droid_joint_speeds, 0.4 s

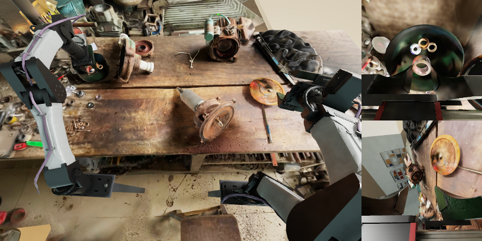R joints -29 69 41 -2 -13 83, 357 -426 184, 85 -22 -48, -47 12 -88, 76. L joints 13 148 141 -59 0 0, 546 439 45, 40 9 -91, 23 -97 0, 51. Camera -18 -68 613, 44 4 -89, 5 -100 -2

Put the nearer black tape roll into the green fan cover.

[0.00, 0.00, 0.00, 0.00, 0.00, 0.00, 0.13, 0.00, 0.00, 0.00, 0.00, 0.00, 0.00, 0.30]
